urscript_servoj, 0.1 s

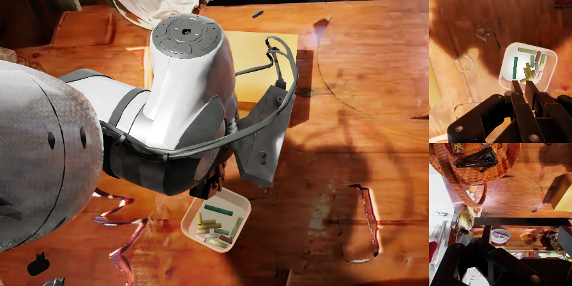R joints -3 -63 -7 -160 -2 126 -9, 349 -331 418, 50 1 -87, -2 100 1, 89. L joints 16 -9 -50 -154 -14 148 -98, 348 61 124, 1 -1 -100, -97 26 -1, 15. Camera 7 -8 857, 48 9 -87, 4 -100 -8
servoj([-0.0593, -1.1080, -0.1231, -2.7853, -0.0313, 2.1941, -0.1636]) # right
rq_move(0) # right
servoj([0.2829, -0.1597, -0.8780, -2.6929, -0.2430, 2.5858, -1.7129]) # left
rq_move(211) # left

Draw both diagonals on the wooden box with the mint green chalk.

servoj([0.2316, -0.2669, -0.8387, -2.6864, -0.3244, 2.4775, -1.6346]) # left
rq_move(93) # left
